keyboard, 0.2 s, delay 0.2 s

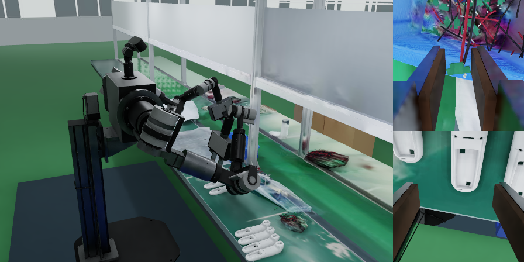R 84 751 1544, -25 97 -1, 50 12 -86, 45. L 178 713 2010, 29 95 9, -85 30 -43, 15. Camera 842, 0 34 94, 100 0 0

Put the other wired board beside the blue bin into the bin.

R> x1 L> d14 f32 s5 i1 l1 x15
